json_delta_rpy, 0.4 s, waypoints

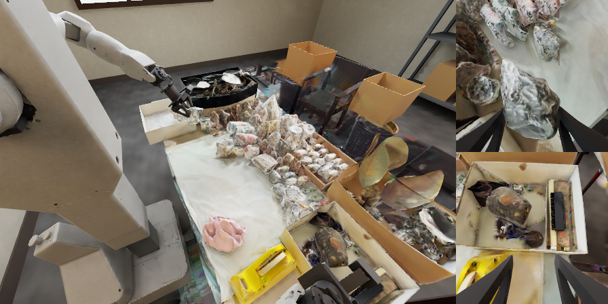R 554 -554 192, 66 4 -75, 7 -100 0, 49. L 429 270 207, 47 -36 -80, -58 -82 3, 59. Camera 298 -517 721, 28 64 -72, 92 -40 0

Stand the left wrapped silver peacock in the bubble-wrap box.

{"right": {"position": {"x": 0.3, "y": -0.1, "z": 0.0}}, "left": {"position": {"x": -49.5, "y": 143.7, "z": -18.4}, "rotation": {"roll": 1.4, "pitch": 0.5, "yaw": 14.3}, "grip": 0.55}}
